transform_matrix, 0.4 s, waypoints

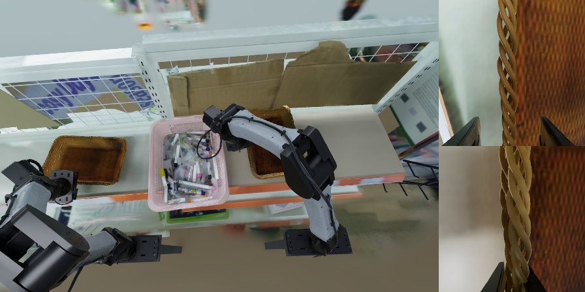R 346 -106 64, 24 -40 -89, 8 -90 43, 12. L 218 513 58, 41 19 -89, 91 -9 40, 45. Camera -16 -4 790, 44 0 -90, -4 -100 -2
right matrix: 0.967 0.082 0.240 0.346 0.175 -0.900 -0.398 -0.106 0.183 0.427 -0.885 0.064; gripper: 0.012
left matrix: 0.006 0.913 0.408 0.218 0.978 -0.090 0.188 0.513 0.208 0.398 -0.893 0.058; gripper: 0.045

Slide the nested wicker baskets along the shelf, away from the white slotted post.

right matrix: 0.967 0.056 0.248 0.355 0.151 -0.911 -0.383 -0.270 0.205 0.408 -0.890 0.088; gripper: 0.000
left matrix: 0.005 0.913 0.408 0.218 0.978 -0.090 0.188 0.513 0.209 0.398 -0.893 0.058; gripper: 0.046
